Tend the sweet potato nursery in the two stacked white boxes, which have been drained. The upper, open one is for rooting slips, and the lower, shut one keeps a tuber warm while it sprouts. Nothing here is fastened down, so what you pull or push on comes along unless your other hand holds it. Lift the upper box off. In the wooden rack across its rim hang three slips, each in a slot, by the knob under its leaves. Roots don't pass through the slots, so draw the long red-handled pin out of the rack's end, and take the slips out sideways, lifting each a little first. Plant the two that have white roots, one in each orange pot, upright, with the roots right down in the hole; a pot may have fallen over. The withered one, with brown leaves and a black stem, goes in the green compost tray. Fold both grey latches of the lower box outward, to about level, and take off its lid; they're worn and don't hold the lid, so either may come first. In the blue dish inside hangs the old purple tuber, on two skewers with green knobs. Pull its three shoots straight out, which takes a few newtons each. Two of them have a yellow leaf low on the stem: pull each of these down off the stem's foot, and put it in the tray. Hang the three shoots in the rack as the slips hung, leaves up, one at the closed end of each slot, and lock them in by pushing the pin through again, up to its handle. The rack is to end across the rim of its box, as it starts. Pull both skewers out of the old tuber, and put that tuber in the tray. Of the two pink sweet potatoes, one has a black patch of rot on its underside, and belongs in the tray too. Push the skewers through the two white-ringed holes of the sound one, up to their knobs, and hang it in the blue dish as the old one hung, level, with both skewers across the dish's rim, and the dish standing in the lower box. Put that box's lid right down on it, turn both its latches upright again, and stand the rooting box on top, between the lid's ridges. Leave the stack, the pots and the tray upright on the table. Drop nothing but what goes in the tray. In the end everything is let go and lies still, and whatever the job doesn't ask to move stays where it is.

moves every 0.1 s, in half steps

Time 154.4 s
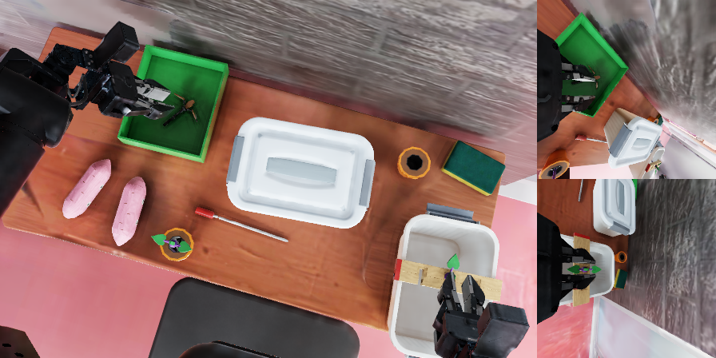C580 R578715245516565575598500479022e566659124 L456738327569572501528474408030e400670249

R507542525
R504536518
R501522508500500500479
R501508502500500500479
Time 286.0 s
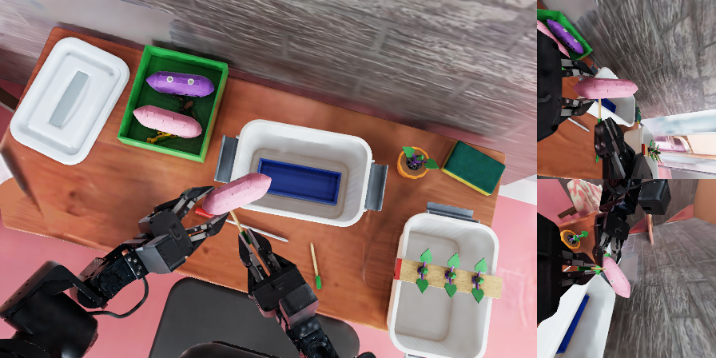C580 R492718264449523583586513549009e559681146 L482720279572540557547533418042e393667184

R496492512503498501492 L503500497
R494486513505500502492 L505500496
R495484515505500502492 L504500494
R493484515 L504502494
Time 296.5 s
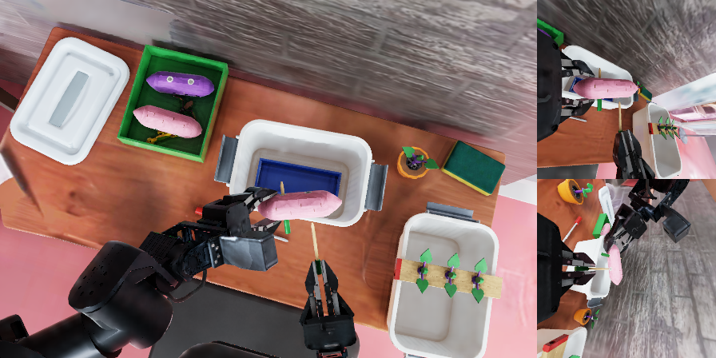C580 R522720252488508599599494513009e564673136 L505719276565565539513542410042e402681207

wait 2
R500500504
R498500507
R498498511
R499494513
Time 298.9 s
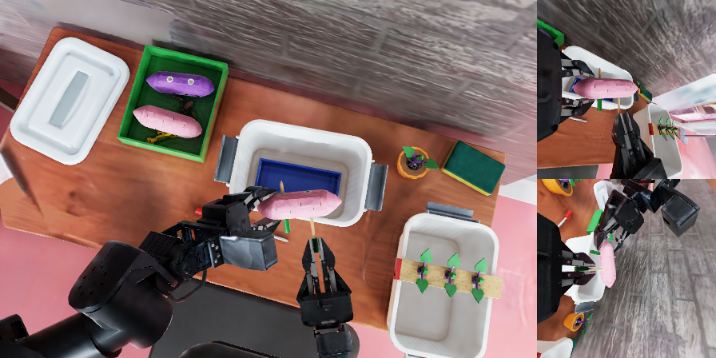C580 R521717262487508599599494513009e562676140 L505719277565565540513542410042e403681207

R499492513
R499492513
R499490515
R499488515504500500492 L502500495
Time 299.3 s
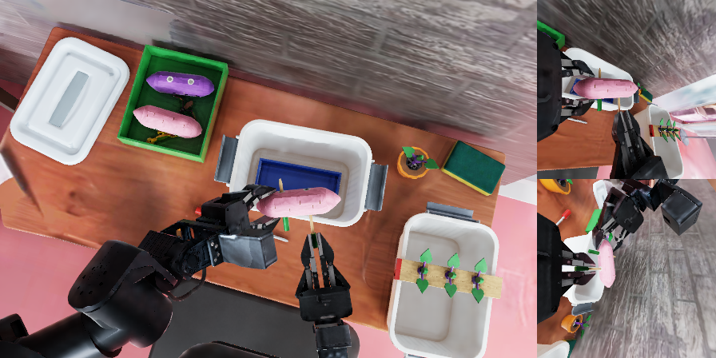C580 R521717264487509599599494513009e562677140 L504719278565565541514543411042e403681207

R500484517507500502492 L504502492
R500484517507500502492 L504504492
R499484515506498500492 L502504495
R497486514 L499504496
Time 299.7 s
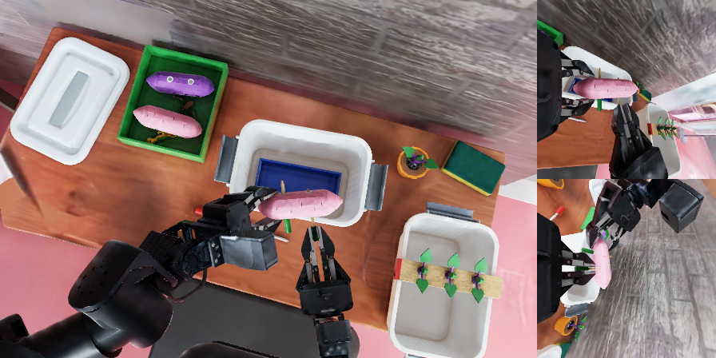C580 R521715266487506599599494514009e562678142 L505719277565565539513542410042e403681207

R497488516 L497504499
R498492518500502500492 L497504499
R500494517
R499492515
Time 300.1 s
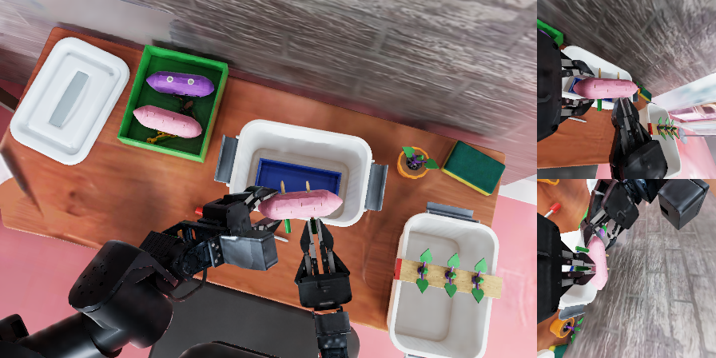C580 R520714269487506599599494513009e561679144 L505719277565565539513542410042e403681207

R499492515
R499490515
R500490513
R502492510
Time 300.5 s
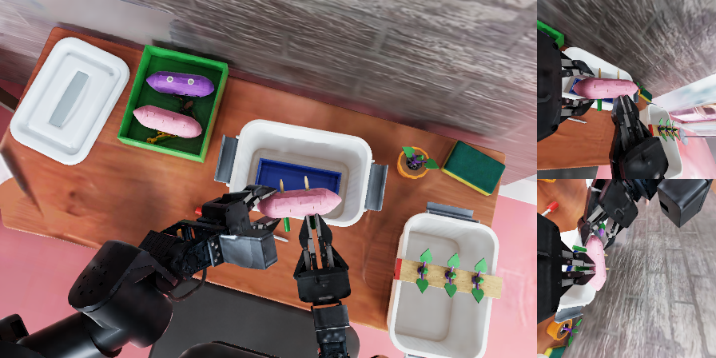C580 R520714271487506599599494514009e560680144 L505719277565565540513542410042e403681207

R503492507e509502507 L502502495
R502492506e509502507 L502502493
R502492506 L502502493
R504492505 L504502492
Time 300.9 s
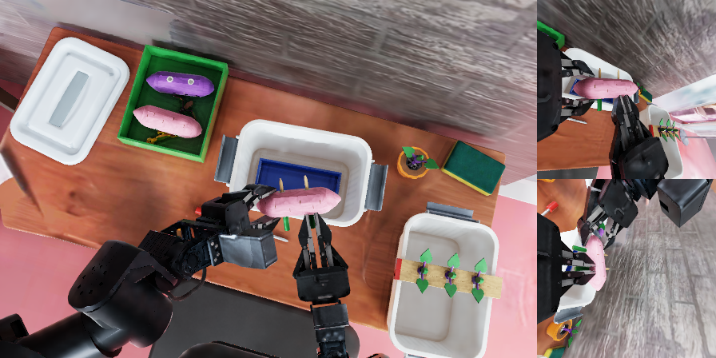C580 R520714271487506599599494514009e561680145 L505719278565565541514543411042e403681207

R504492505 L504502492
R504492505 L504502492
R504492505 L504502492
R504494499503500501514 L504502492
R506496493503500501508 L504502492
R504498494502500499506 L502502493
R506504498 L500502496
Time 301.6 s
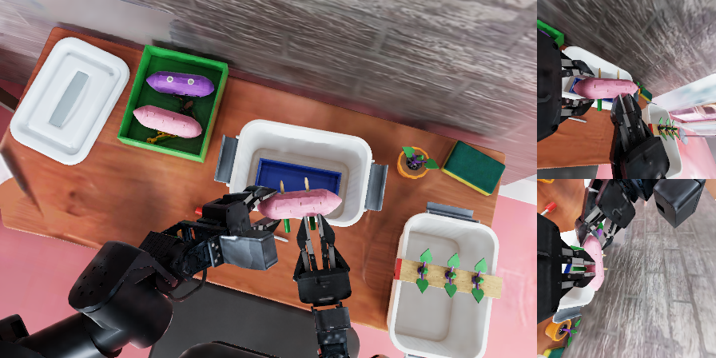C580 R520713270486505599599494514016e562679144 L505719277565565540513542410042e403681207

R507502480 L500502500498502501490
R509500462 L501500502497504503490
R517480459496492495500 L503496525487510516490
R525460465491484493500 L505490547478514527490
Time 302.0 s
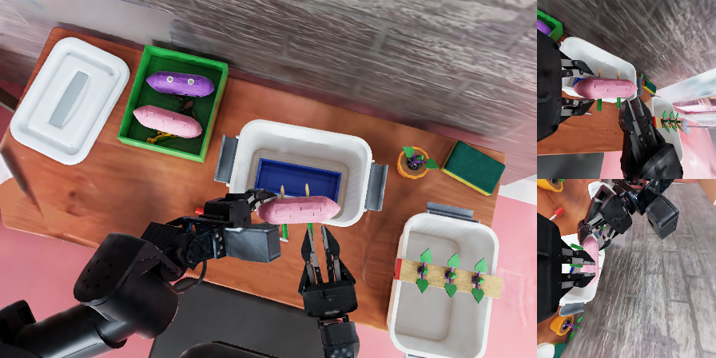C580 R522710265483507598598493517016e568675141 L504722276561575528504532405042e405682215

R542428493488474490500 L511476579478518532490
R546412515482466486500 L516474588474520533490
R558414529485462482500 L514480595478518532490
R563432530487460482500 L515488591482516530490
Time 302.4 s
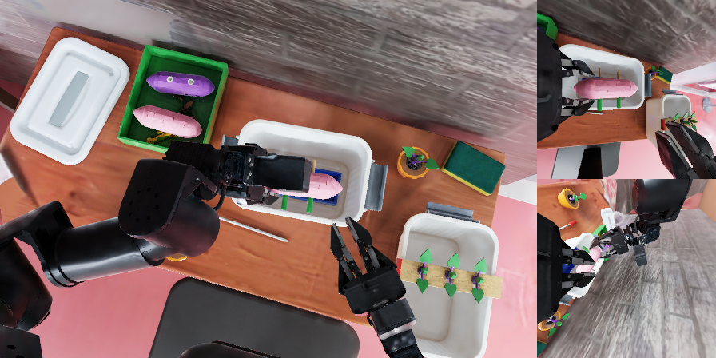C580 R531696267460522589590490543016e587666142 L506721289543590501484508402042e416681245

R577472533483458478495 L510524560492508518490
R584496537483458477495 L507554536502502506490
R596526541482456475493e573468575 L502580506
R601542541480456475500e559478583 L499584503
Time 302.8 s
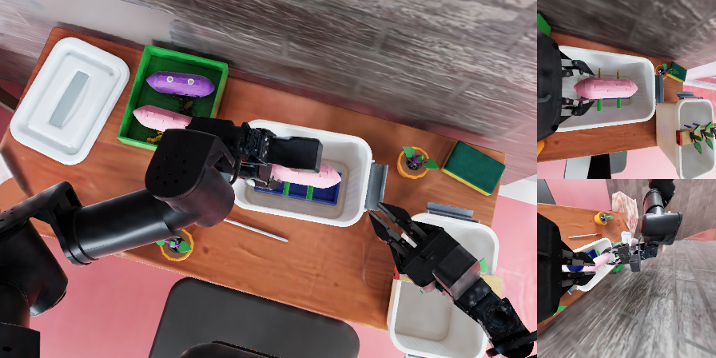C580 R545698272437541566568489572009e605658156 L507733295538593498481506402042e421680250

R606546543480458475500 L499564503
R604544542481456477500 L496546501
R604532538481456477493 L500518506
R603520534479456478494 L500504504
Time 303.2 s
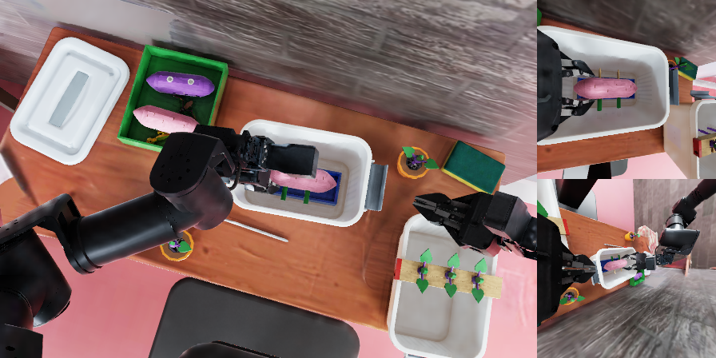C580 R562708275428558537542494591002e611657171 L506741294537593498481505402042e422682247

R579502528485468482500 L502496506
R555488522491478488500 L502496506
R527490509498488494500 L503496507
R512496508 L503494507
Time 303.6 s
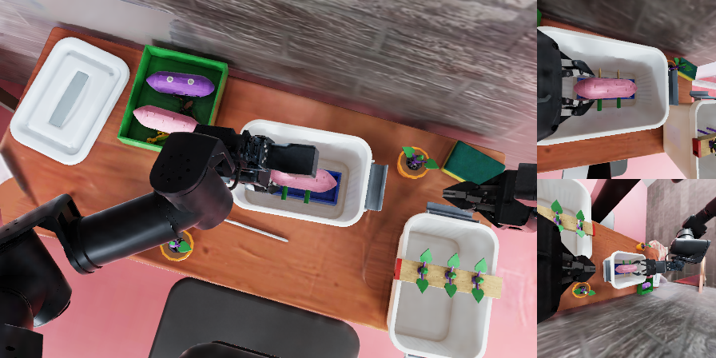C580 R573707278428567519524499597000e613656183 L507741294537593498481505402042e422682247

L502496506
R503504501 L502496506
R503504501 L501496504
L502496506
L502496506
L500496504
L500496504
L500496506
L500498506
L500498506
L500496504
L500496504
L500496506
L500498506
L500498504
L500496504
L500496506
L500496506
L500498504
L500498504
L500496506
L500496506
L500498504
L503526507498500501490
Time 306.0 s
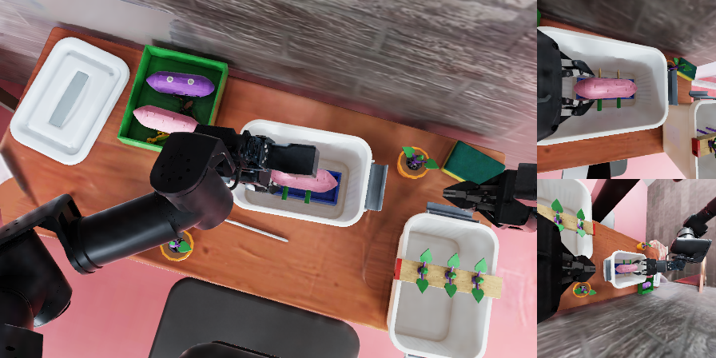C580 R574708278428567519524499597000e613656183 L507742294538593498481505402042e423682247

L504556509494500500490
L503556507494500500490
L501542508496500501490
L502530506
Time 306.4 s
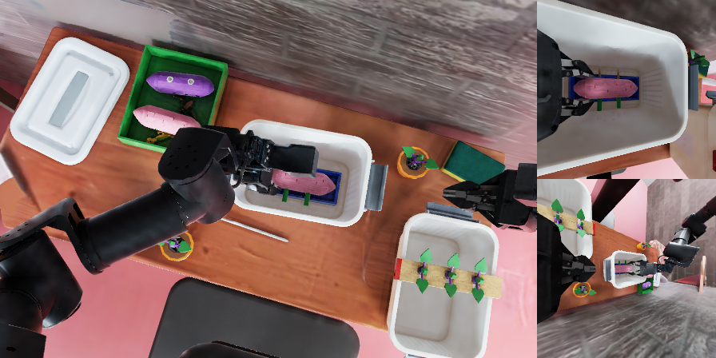C580 R574708278428567519524499597000e613656183 L507752295537593493480501402042e426683246

L500524506
L501512504
L498506505
L497502503
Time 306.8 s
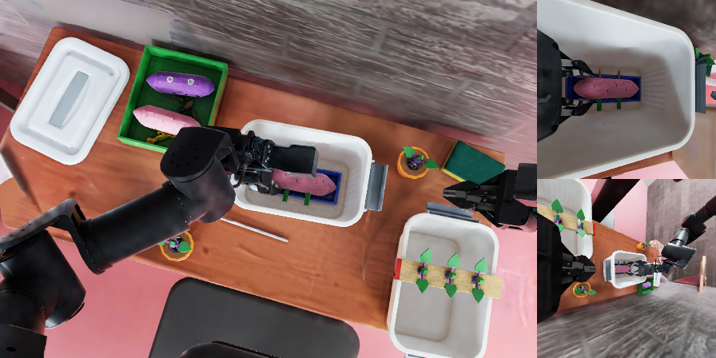C580 R574708278428567519524499597000e613656183 L508754295537593493480501402042e426683246

L497502503
L499500503
L499500503
L497502503
L497502503
L499500503
L499500503
L499502503
L499502503
L497500503
L497500503
L499500503
L499502503
L497502503
L497500503
L497500503
hold
L499502503
L499502503
L497500503
L497500503
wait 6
L499500503500498500514
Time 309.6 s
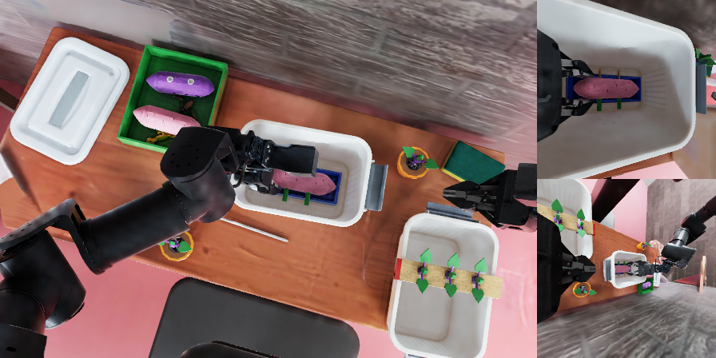C580 R574708278428567519524499597000e613656183 L508754295537593494481501402042e427683246

L501500502500498500511
L502500499500500500509
L502500499500500500508
L502500499500500500508
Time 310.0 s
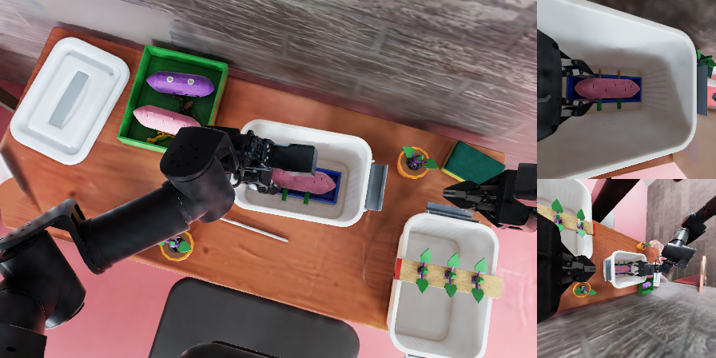C580 R574708278428567519524499597000e613656183 L507754295537593494481501402043e426683246

L502500499500500500508
L502480499500500500508
L502460499500500500508
L506430500501502497508
L507408502501502497508
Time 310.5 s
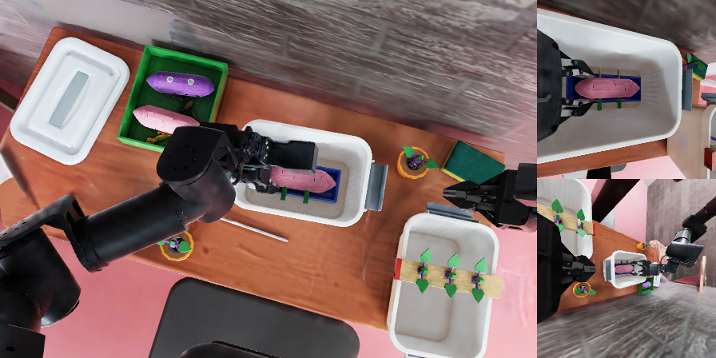C580 R574708278428567519524499597000e613656183 L506745295536593493482500402043e424682248

L508386504501502497508
L510376503503502497508
L492400512504518494508
L470430518502536493508
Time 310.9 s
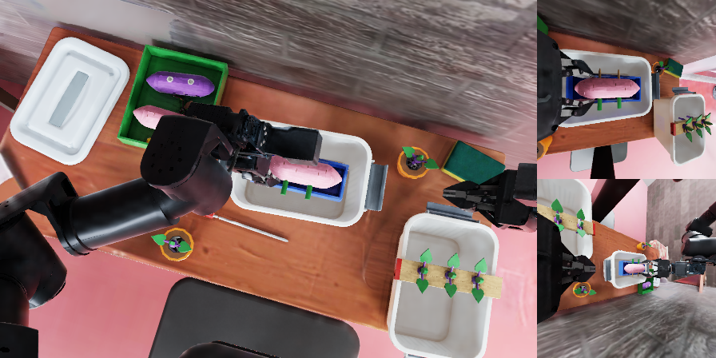C580 R574708278428567519524499597000e613656183 L505726295537592490473500404043e420677253

L438464530502544495508
L431480537504550492508
L415496541502536495506
L410498545500520496506
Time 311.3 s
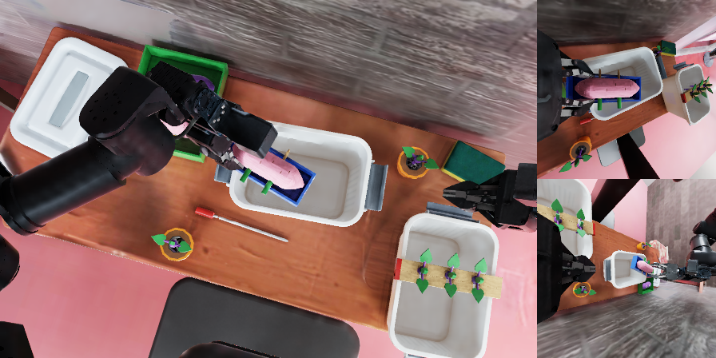C580 R574708278428567519524499597000e613656183 L491723301537591480446503416043e406670256

L403504543500498494500
L397512543497480493500
L390518542496468495496
L388520542496460495500
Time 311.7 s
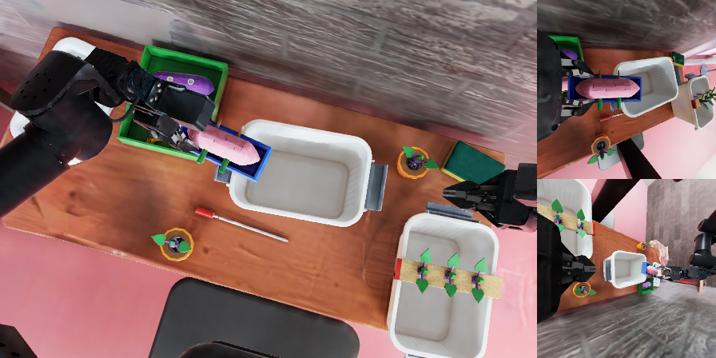C580 R574708278428567519524499597000e613656183 L470725310544588485460505409042e395665251

L385522541496458495493
L383524540496456495494
L390524537496456495491
L500500500500500500494
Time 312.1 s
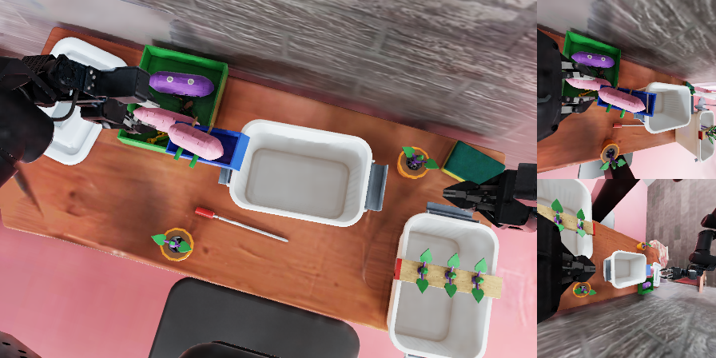C580 R574708278428567519524499597000e613656183 L451729318549587496485504401033e388661244

L500500500500500500500
L502496506500494494500
L477504507498492501500
hold
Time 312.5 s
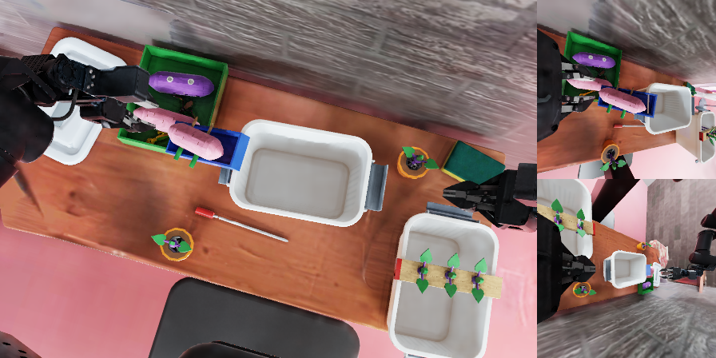C580 R574708278428567519524499597000e613656183 L451729318550587497487504401031e388662244

hold
hold
L507508491500508494518
L511516485500514487518
L508522482498516484530
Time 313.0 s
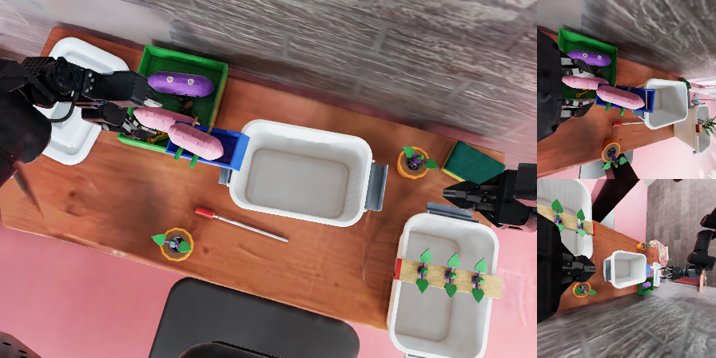C580 R574708278428567519524499597000e613656183 L452730317554584494480505402049e388662244

L510524481498516484521
L509524484499516485530
L511522483499516485521
L506512493499508492513
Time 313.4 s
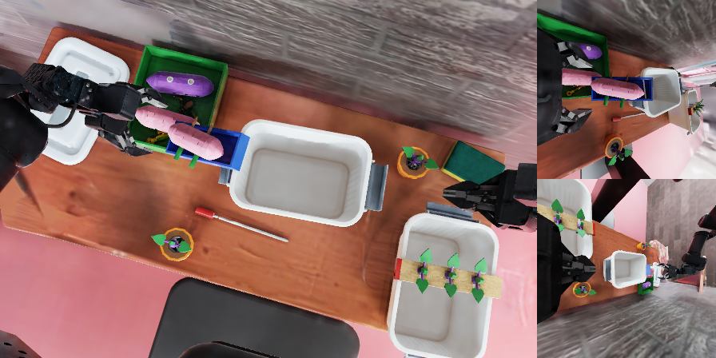C580 R574708278428567519524499597000e613656183 L454734313561578487470507405082e391665244

L504504499
L503498501
L503498501
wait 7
L514516497
L526530495
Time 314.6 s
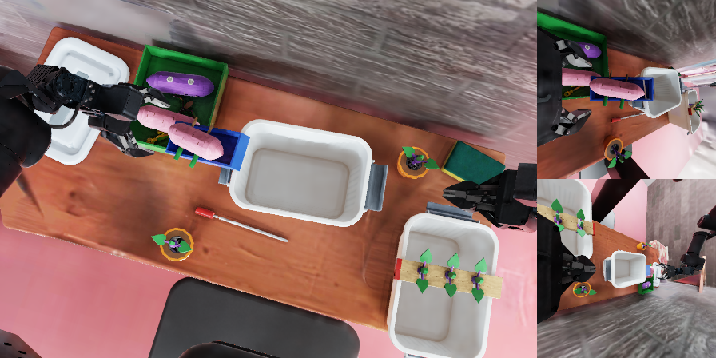C580 R574708278428567519524499597000e613656183 L455735313562578486470507405083e392666245

L531538492
L529536493
L526530495
L522524496
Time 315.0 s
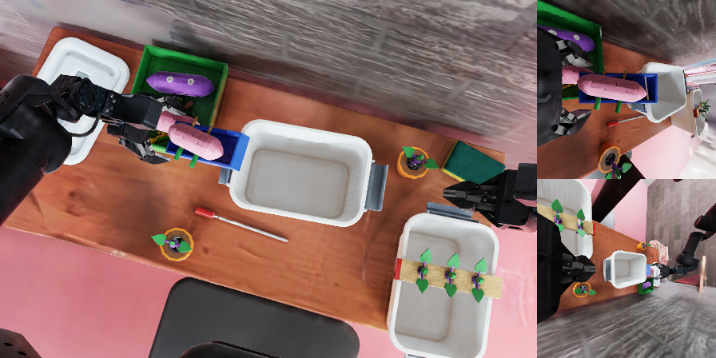C580 R574708278428567519524499597000e613656183 L461743312562577486470507405083e397670245

L518522497
L518522496
L510514498500500500460
L503504501500500500460
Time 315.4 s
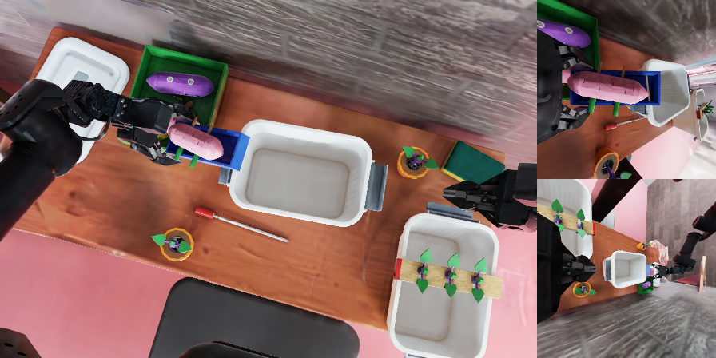C580 R574708278428567519524499597000e613656183 L464746311562577486470507405069e399672246

L499500503500500500460
L500500500500500500460
L500500500500500500460
L498500501500500500460
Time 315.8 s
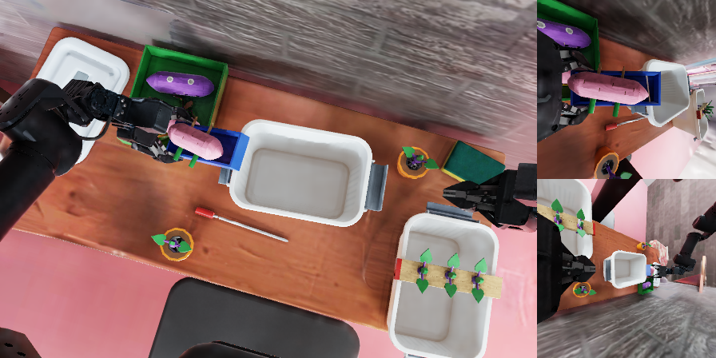C580 R574708278428567519524499597000e613656183 L464746311562577486470507405064e399671246

L496480501
L496460501
L496446506
L493446505
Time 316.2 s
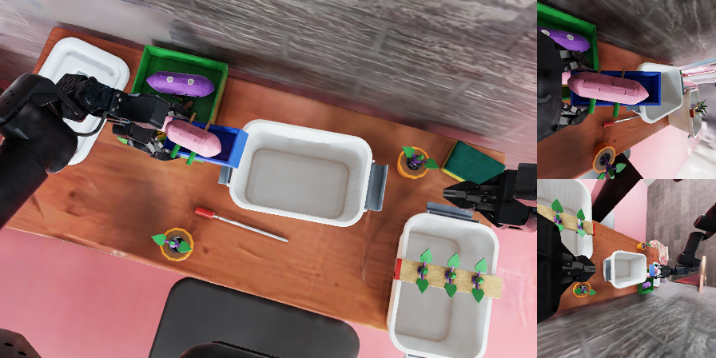C580 R574708278428567519524499597000e613656183 L463739311562577485469506405064e396670245

L495468504
L497488503
hold
hold
hold
L499496503
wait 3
L503486490500496506490
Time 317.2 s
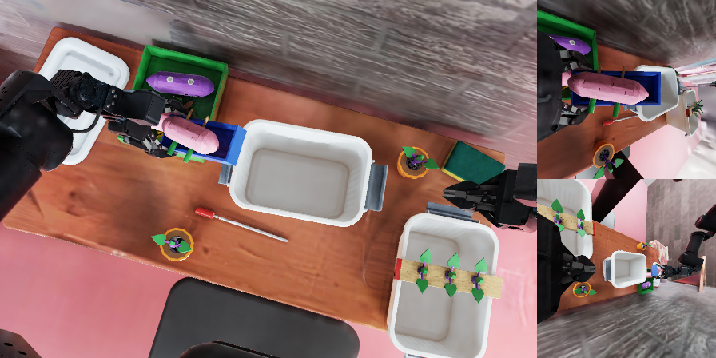C580 R574708278428567519524499597000e613656183 L463736311561578486470506405064e394668244

L506474481499494513490
L514458469501492519490
L518452461500488523490
L535454461501492521490
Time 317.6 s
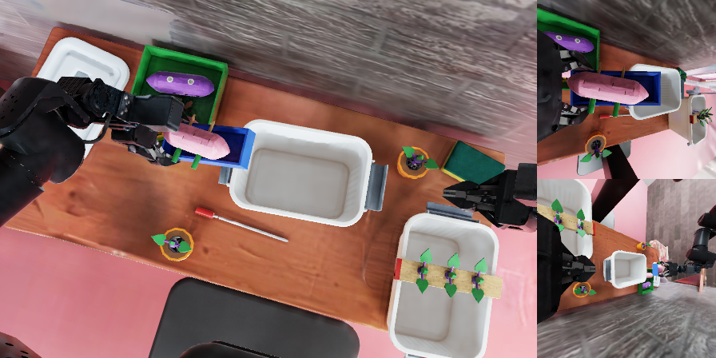C580 R574708279428567519524499597000e613656183 L465729306550586490478502402064e391666242

L545462466500494517490
L563474474500498513490
L574480481503500507490
L581486482502502506490
